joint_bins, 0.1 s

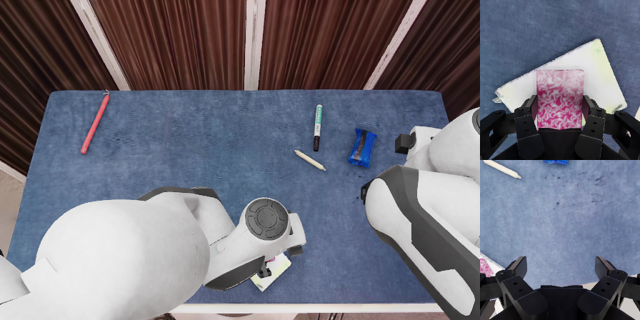R joints -7 -20 -2 -155 -1 135 -43, 383 -309 202, 0 0 -100, -18 -98 0, 85. L joints -19 16 -20 -149 20 163 -27, 316 -43 27, 0 0 -100, -97 -25 0, 53. Camera 181 -1 884, 40 0 -91, 1 -100 1

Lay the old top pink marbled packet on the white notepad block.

128 128 128 128 128 128 128 255 128 128 128 128 129 128 128 255
